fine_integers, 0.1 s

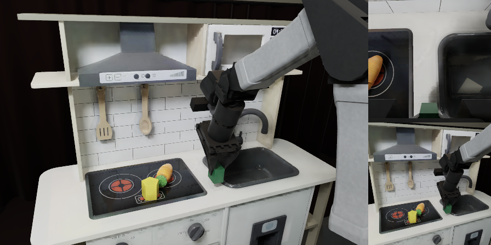R 376 29 47, 43 0 -90, -2 -100 -1, 22. Camera -153 330 412, 86 -34 -37, -36 -93 3
37566,2893,4699,-30615,341,-6843,2243

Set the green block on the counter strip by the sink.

37969,3069,2831,-30700,647,-6686,1034
